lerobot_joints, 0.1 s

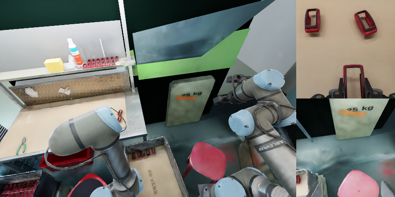R joints -73 -55 -111 -78 82 15, 380 -365 427, 49 -1 -87, -1 -100 1, 88. L joints -62 -108 -131 -4 83 13, 562 419 57, 48 11 -87, 22 -98 0, 30. Camera -110 67 987, 71 -2 -71, -6 -100 -3
{"right_j1.pos": -73.0, "right_j2.pos": -54.9, "right_j3.pos": -111.0, "right_j4.pos": -77.6, "right_j5.pos": 82.5, "right_j6.pos": 15.5, "right_grip.pos": 100, "left_j1.pos": -62.0, "left_j2.pos": -107.8, "left_j3.pos": -130.5, "left_j4.pos": -4.1, "left_j5.pos": 83.5, "left_j6.pos": 13.4, "left_grip.pos": 34}

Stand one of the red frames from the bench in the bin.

{"right_j1.pos": -73.0, "right_j2.pos": -54.9, "right_j3.pos": -111.0, "right_j4.pos": -77.6, "right_j5.pos": 82.5, "right_j6.pos": 15.5, "right_grip.pos": 100, "left_j1.pos": -64.3, "left_j2.pos": -99.5, "left_j3.pos": -134.9, "left_j4.pos": -7.7, "left_j5.pos": 84.6, "left_j6.pos": 11.2, "left_grip.pos": 13}
